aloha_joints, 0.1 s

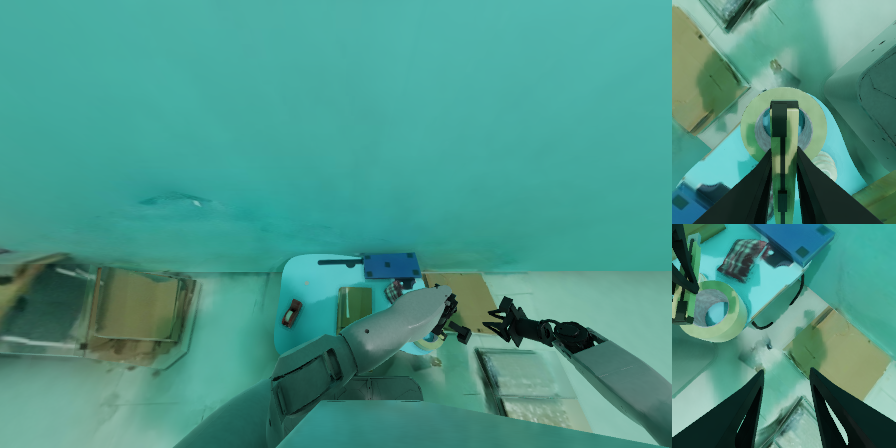R joints 39 -55 -6 95 -20 -10 37, 343 -474 141, 43 42 -80, 70 -71 0, 45. L joints 22 -5 -67 -68 -55 19 77, 326 -283 104, -16 -17 -97, -74 67 0, 22. Torso joints -555. Base. Camera 160 61 932, 60 0 -80, 0 -100 0
[0.381, -0.091, -1.177, -1.187, -0.962, 0.324, 1.336, 0.25, 0.677, -0.962, -0.100, 1.653, -0.351, -0.180, 0.641, 0.50, -0.555, 0.000, 0.000, 0.000]

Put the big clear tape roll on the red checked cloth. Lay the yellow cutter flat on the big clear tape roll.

[0.393, -0.090, -1.200, -1.184, -0.937, 0.324, 1.332, 0.00, 0.677, -0.961, -0.111, 1.653, -0.348, -0.180, 0.652, 0.50, -0.555, 0.000, 0.000, 0.000]
